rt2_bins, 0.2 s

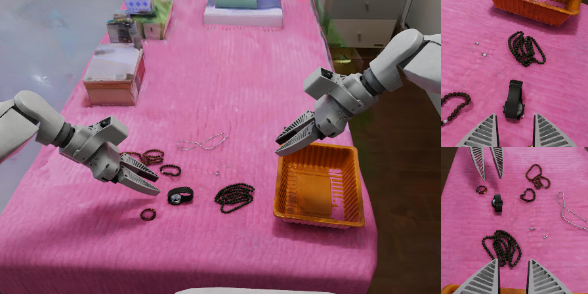R 617 -84 175, 4 65 -76, 100 -8 -1, 33. L 570 233 76, 11 -66 -74, -96 -26 9, 42. Camera -57 21 805, 72 5 -69, 5 -100 -2

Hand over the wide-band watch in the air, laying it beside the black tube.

0 122 131 130 127 128 133 180 128 128 127 128 128 128 162
